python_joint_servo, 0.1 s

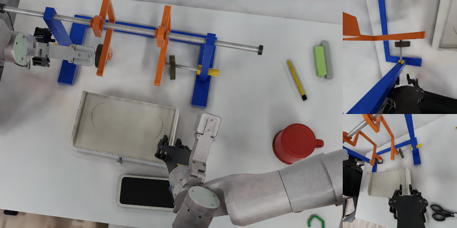R joints 76 18 -111 -126 117 -42 -79, 321 37 112, 63 24 -74, -6 -93 -36, 26. L joints -71 65 81 -87 2 21 -58, 520 366 100, 39 -4 -92, -92 0 -39, 28. Camera 129 14 1100, 25 3 -97, 13 -99 0
right.servo_j([1.329, 0.310, -1.944, -2.203, 2.050, -0.730, -1.377])
right.gripper.move(0.026)
left.servo_j([-1.247, 1.134, 1.416, -1.520, 0.041, 0.374, -1.013])
left.gripper.move(0.028)

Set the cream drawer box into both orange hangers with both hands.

right.gripper.move(0.024)
left.servo_j([-1.262, 1.225, 1.371, -1.576, -0.056, 0.447, -1.041])
left.gripper.move(0.024)
